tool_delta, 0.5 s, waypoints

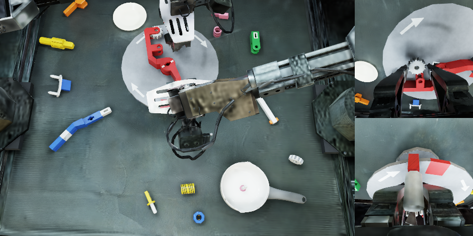R 3 649 293, -8 88 47, -99 -1 -15, 12. L -11 630 414, 1 100 0, 20 0 -98, 34. Camera 776, 0 95 33, 100 0 0

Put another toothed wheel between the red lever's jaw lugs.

R500500500500500500488 L488507512500499502466
